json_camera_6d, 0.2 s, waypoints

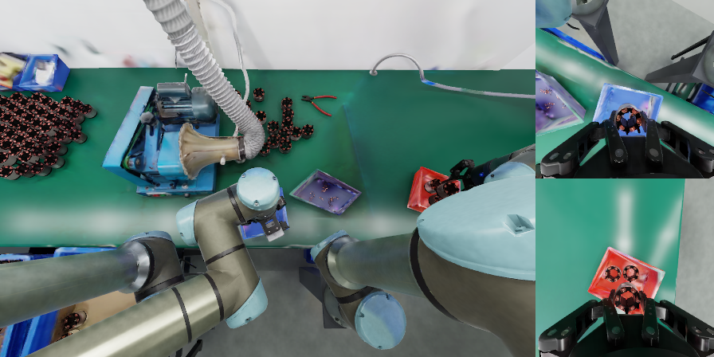R 593 37 695, -1 32 95, 1 95 -32, 50. L -15 116 669, 1 32 95, -90 41 -14, 50. Camera 788, 0 -32 -95
{"right": {"position": [0.593, 0.037, 0.695], "rotation": [1.000, -0.010, 0.013, 0.014, 0.948, -0.319], "gripper": 0.050}, "left": {"position": [-0.015, 0.116, 0.669], "rotation": [0.436, 0.850, -0.295, -0.900, 0.414, -0.136], "gripper": 0.050}}

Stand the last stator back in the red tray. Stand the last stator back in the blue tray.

{"right": {"position": [0.588, 0.036, 0.708], "rotation": [1.000, -0.007, 0.016, 0.012, 0.947, -0.320], "gripper": 0.035}, "left": {"position": [-0.009, 0.121, 0.683], "rotation": [0.435, 0.851, -0.295, -0.900, 0.413, -0.137], "gripper": 0.035}}
